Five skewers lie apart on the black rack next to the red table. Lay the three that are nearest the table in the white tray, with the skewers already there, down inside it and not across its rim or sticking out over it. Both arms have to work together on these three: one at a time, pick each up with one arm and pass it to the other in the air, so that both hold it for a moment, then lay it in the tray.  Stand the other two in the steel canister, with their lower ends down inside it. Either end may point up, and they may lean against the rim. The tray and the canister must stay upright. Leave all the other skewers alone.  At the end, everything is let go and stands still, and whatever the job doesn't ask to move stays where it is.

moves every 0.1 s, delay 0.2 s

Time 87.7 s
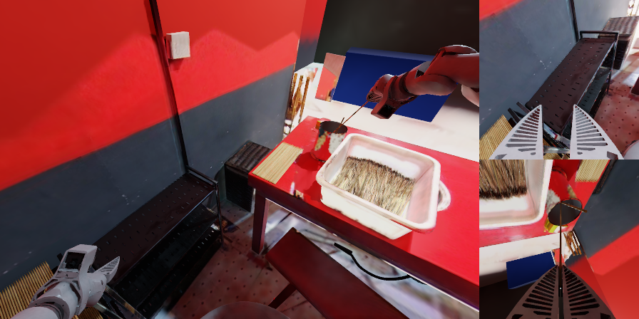C539 R629580437522552583415469542004e614560287 L402646317474567570595532504053e413564178 E500539

R497506503
R498501501
R498501501
R499501501
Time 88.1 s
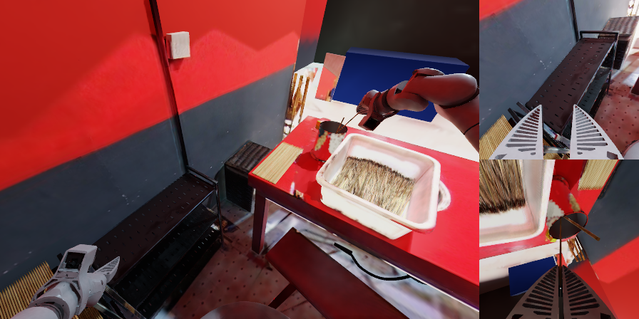C539 R627587439521553582415469543004e611563289 L402646317474567570595532504053e413564178 E500539

R499502500
R499502500
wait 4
R499501500500500500540
R499500500500500500540
R500500500500500500536
R500500500500500500514
R500500500500500500506
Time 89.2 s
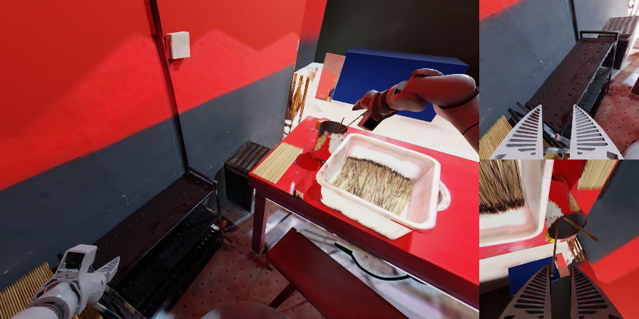C539 R627587439521553582415468542045e610563289 L402646317474567570595532504053e413564178 E500539

hold
hold
hold
hold
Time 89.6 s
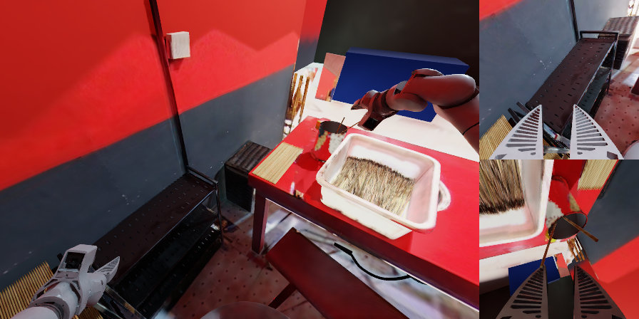C539 R627587439521553582415468542050e611562290 L402646317474567570595532504053e413564178 E500539

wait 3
R500476498e502491505
R498432492e504474513
R498414490e505468515
R500446495e503480509
R501481499
R501496500
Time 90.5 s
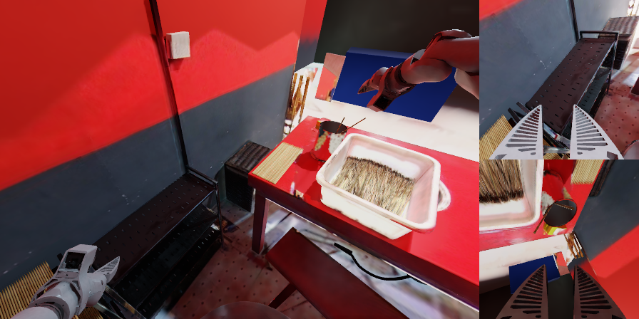C539 R626565436521553582415468543050e612556293 L402646317474567570595532504053e413564178 E500539

R501497500
R501497500
R501498500
hold
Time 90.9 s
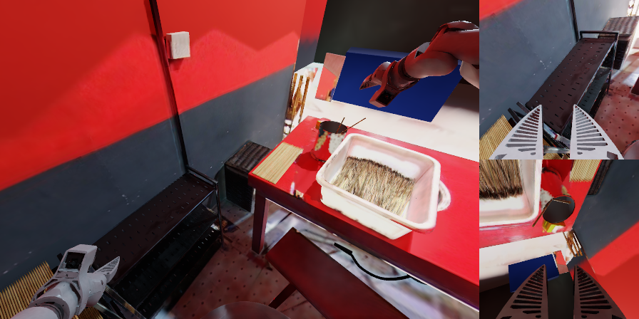C539 R626564436521553582415469542050e612555294 L402646317474567570595532504053e413564178 E500539

hold
hold
hold
hold
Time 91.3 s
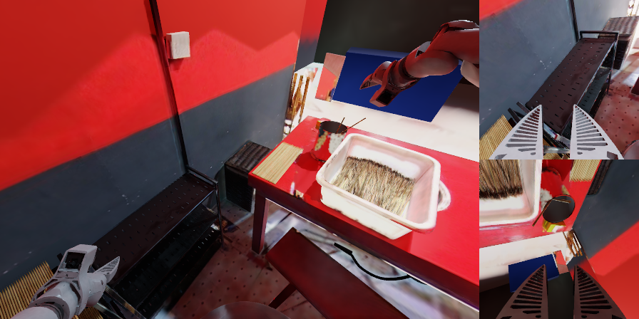C539 R626564436521553582415468542050e612555294 L402646317474567570595532504053e413564178 E500539

hold
hold
hold
hold
